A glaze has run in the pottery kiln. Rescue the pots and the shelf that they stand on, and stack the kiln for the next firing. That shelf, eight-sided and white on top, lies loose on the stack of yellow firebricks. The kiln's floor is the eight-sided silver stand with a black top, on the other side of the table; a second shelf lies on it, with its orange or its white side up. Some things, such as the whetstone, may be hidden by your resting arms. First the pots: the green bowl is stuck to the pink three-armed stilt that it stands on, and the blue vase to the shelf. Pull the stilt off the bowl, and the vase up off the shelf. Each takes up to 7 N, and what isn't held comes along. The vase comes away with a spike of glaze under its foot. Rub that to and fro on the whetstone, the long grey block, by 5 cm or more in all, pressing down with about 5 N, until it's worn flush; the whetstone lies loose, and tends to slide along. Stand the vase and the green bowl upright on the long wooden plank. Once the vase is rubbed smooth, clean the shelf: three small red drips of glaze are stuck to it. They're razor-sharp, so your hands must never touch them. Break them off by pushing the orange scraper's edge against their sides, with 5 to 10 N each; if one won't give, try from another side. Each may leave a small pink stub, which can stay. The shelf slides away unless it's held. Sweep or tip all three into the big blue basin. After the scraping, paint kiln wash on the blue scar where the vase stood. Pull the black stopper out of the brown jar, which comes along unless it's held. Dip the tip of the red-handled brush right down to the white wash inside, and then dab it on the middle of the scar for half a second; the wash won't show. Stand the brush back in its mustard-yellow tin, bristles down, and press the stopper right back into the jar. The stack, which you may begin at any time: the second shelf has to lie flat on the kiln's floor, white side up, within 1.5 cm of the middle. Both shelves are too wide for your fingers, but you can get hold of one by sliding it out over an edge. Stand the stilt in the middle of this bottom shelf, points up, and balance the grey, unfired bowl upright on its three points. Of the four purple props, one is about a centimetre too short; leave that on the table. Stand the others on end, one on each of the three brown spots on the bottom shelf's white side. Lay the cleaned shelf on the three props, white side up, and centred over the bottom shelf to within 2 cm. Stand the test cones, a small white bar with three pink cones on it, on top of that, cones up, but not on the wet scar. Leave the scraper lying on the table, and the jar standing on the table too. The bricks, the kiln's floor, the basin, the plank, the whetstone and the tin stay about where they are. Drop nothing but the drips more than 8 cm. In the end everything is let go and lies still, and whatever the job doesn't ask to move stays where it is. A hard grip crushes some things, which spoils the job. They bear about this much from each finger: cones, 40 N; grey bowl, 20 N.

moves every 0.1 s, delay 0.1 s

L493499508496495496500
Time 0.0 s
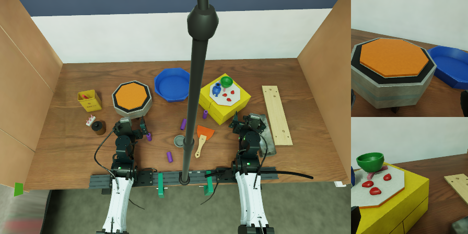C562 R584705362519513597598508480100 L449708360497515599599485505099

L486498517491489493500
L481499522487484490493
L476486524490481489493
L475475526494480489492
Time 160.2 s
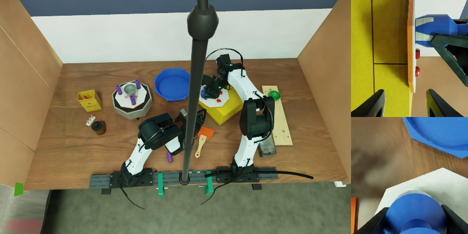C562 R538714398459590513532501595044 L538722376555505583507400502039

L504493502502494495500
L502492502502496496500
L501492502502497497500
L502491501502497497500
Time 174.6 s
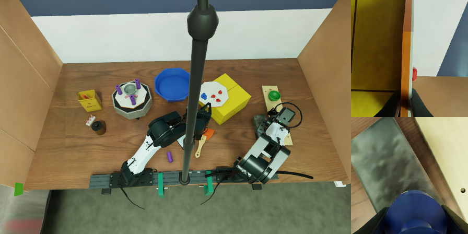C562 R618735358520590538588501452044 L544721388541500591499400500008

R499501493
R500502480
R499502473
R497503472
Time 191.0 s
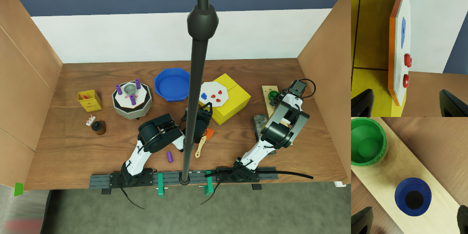C562 R640728384531588536573502432075 L542717380542510590505401509061

R463508481497496503500 L491513486493500502500
R465507480497497502500 L487509488495498501500
R463508477497497502500 L481506488496497501500
R455508474497496502500 L477503488496496502500
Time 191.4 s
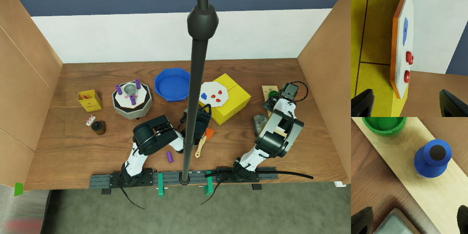C562 R628727379528588538577503436075 L540715377541513590505401512061

R467507480498497501500 L481505490497497502500
R469508480497498501500 L475500495497495501500
R466511477496498501500 L468498498497494502500
R460511474496497501500 L461490501497492502500
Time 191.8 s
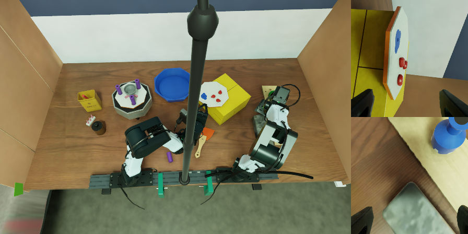C562 R617726375526588540580504440075 L534711375538514591505401513061

R469510478497499500500 L466493502498492501500
R470510478497499500495 L469491508498492501500
R467513476496499500495 L472491512497492501500
R463513473496499500500 L472484516498492500500
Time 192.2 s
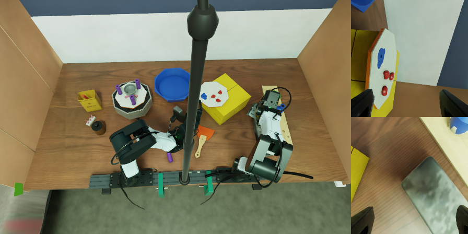C562 R605725370524587542583504444071 L525703377531514594504401513061

R472512478497500500500 L479484514499493498500
R473513477497501500500 L482482518499493498500
R469515475496500499500 L483480523499493499500
R464515473496499499500 L480474528499493499500
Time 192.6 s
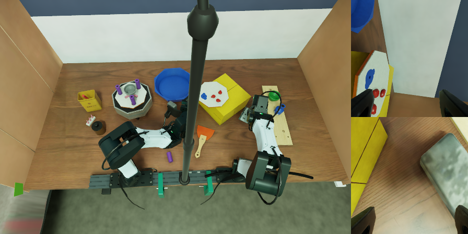C562 R594725365521587544586505449071 L518696383524515596503401514061

R476513479497501499500 L486479522500495498500
R477514479497502499500 L490481522500497498500
R473516477496502499500 L491485524498497500500
R467516474496501498500 L490482529498496501500
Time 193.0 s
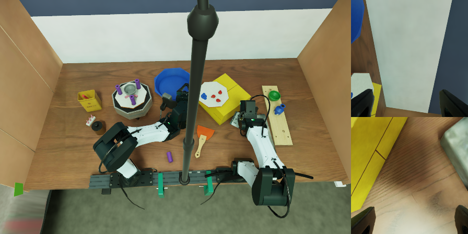C562 R582725360518587545589506454071 L511688391515514598502401514061

R480514480497503498500 L494485522
R482515481498505497500 L496485522499498499500
R479517478497504496500 L495488524497498501500
R472519476496502496500 L493483530498496501500
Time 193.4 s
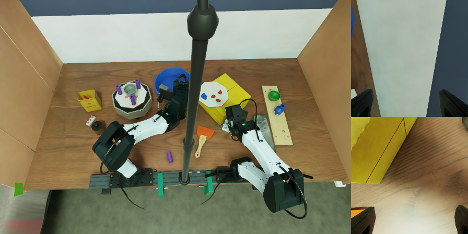C562 R570727355515588545591505459071 L508680398509514599501401514061

R484517481497505496500 L497491525498498501500
R484514485499505496495 L502505516497500501500
R479511486501504496495 L506516509496502502500
R471509486502503497500 L507518507496502503500
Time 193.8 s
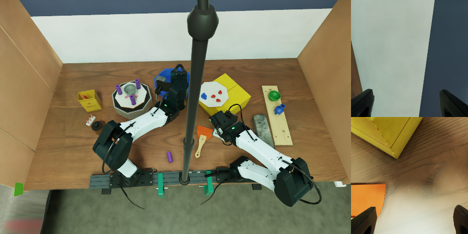C562 R559730349514589543593504462067 L505673402506512599499401513061

R478504491503504498500 L506517507496502502500
R477504493504505498500 L506516507496502502500
R474506491504503498500 L506516507496502502500
R472509489503502497500 L505513505497501502500
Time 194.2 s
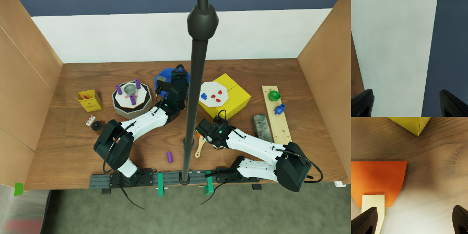C562 R548732345513589544594503465067 L506676403507515599500401515061

R480507492503503497500 L503506503
R484507494503503497500
R485506496504503497500
R487506496503502497500
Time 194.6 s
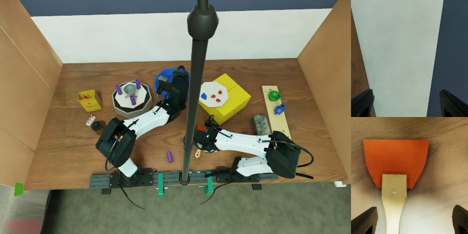C562 R540734342513589544594503465067 L507677404507516598501401516061

R490505497503501497500
R492505498503501497500
R494505499503500496500
R495504500504500496500
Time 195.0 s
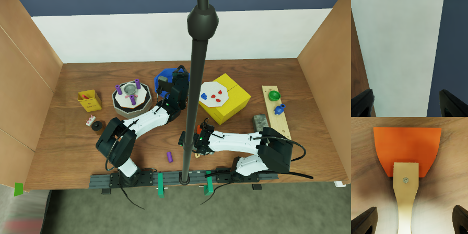C562 R536735340513589544594503465067 L507677404507516598501401516061

R496504500504500497500
R495504501504500497500
R495504501503500497500
R497503502503500497500
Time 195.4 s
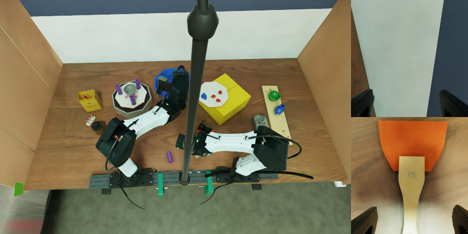C562 R533736339513589544594503466067 L507677404507516598501401516061

R500502502503500497500
R501502502503500497500
R502502503503500497500
R502503503503500496500
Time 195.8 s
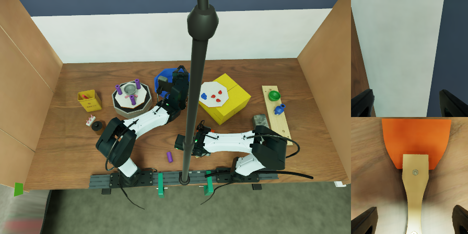C562 R532736339513589544594503465067 L507677404507516598501401516061

R502503503503500496500
R502502502503500497500
R501500502
hold
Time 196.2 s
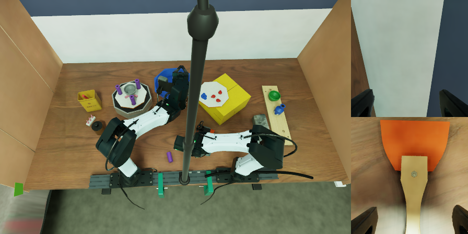C562 R533737339516587546594502466067 L507677404507516598501401516061

hold
hold
hold
hold
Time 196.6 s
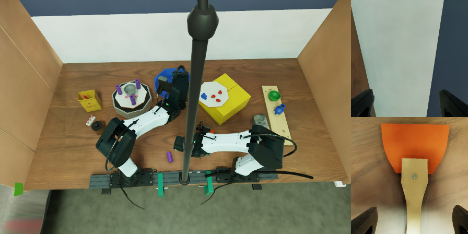C562 R533737339516587547594502465067 L507677404507516598501401516061

R505511505
R508518509499500499500
R516521507498500495500
R520522506497499493500
R516519506497499494500
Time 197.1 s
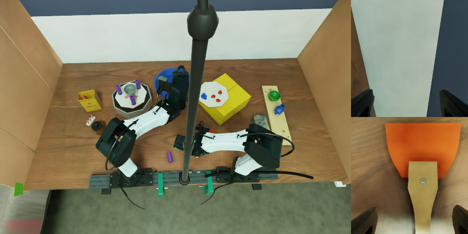C562 R532741342513587548594505465067 L507677404507516598501401516061

R516518505497499495500
R515516503497499495500
R514513502497499495500
R513513501497499496500
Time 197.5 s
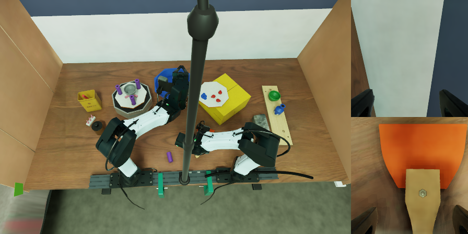C562 R533745345514586548594504465067 L507677404507516598501401516061

R512513502497499496500
R512511500497499496500
R511509499497499496500
R510507498498499497500
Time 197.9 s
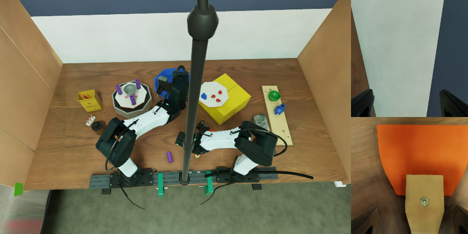C562 R533747346514586548594504466067 L507677404507516598501401516061

R509507499498499498500
R509507499498499498500
R510507499497500497500
R510507498497500497500
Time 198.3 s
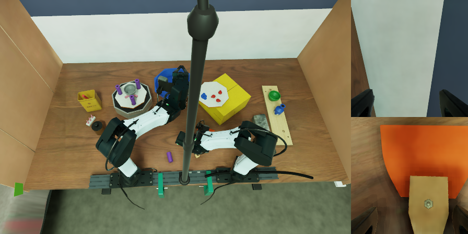C562 R533747347513586549594505466067 L507677404507516598501401516061

R510506497497500497500
R509505497497500497500
R509505497497500497500
R509505497498500497500
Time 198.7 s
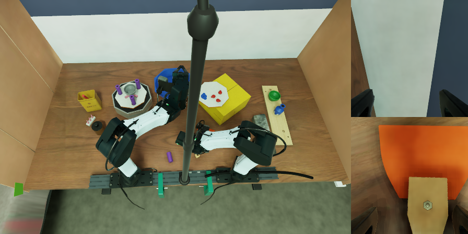C562 R533747347514586549594504466067 L507677404507516598501401516061

R508505497498499498500
R506504497
R503502498
hold
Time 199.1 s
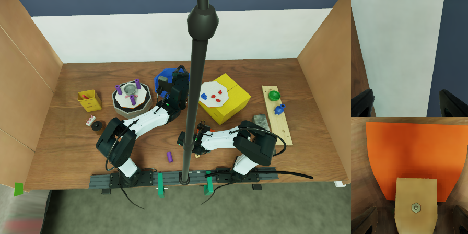C562 R536749346516587547594501467067 L507677404507516598501401516061

hold
hold
hold
R499499500500501501460
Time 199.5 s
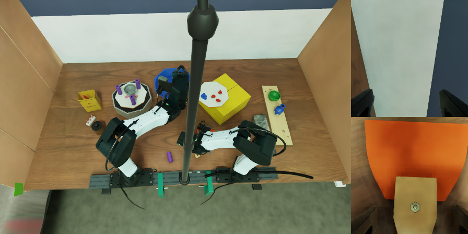C562 R536749346516587547594501467067 L507677404507516598501401516061

R499499500500501501460
R499499500500500500460
R499499500500500500468
R499499500500500501469
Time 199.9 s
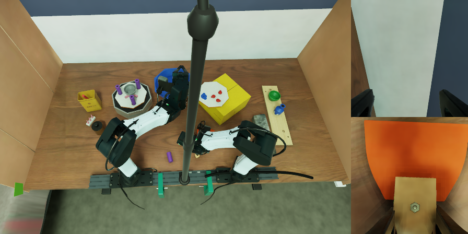C562 R536749346516587547594501467032 L507677404507516598501401516061

R499499500500500501469
hold
hold
hold
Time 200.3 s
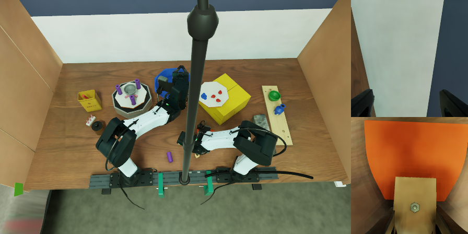C562 R535749346515587547594502467032 L507677404507516598501401516061

hold
R496486503501501502490
R492473505503501504490
R490468507503501505490
R487469509504500505490
R496467503501497502490
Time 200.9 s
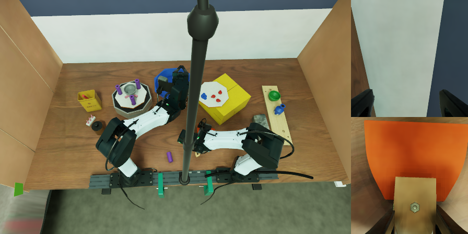C562 R535741346513587547594504467032 L507677404507516598501401516061

R503462498499493501490
R504456496498490502490
R498467500499491502490
R502461497497488501490 L511481488503505498496
